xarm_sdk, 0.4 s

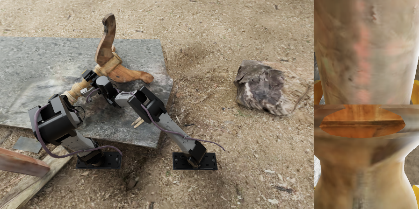R 429 334 94, 64 76 -11, -6 19 98, 93. L 275 463 60, 59 65 -47, 21 44 87, 93. Camera -157 -47 838, 49 0 -87, 1 -100 0
right.set_servo_cartesian([429.0, 334.2, 94.1, 96.5, 9.8, 140.7])
right.set_gripper_position(844)
left.set_servo_cartesian([275.3, 463.3, 60.0, 118.6, 7.2, 141.6])
left.set_gripper_position(841)

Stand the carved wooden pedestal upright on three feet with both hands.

right.set_servo_cartesian([428.6, 334.0, 94.2, 96.8, 9.8, 140.8])
right.set_gripper_position(850)
left.set_servo_cartesian([278.9, 468.3, 58.3, 118.4, 7.2, 141.6])
left.set_gripper_position(850)
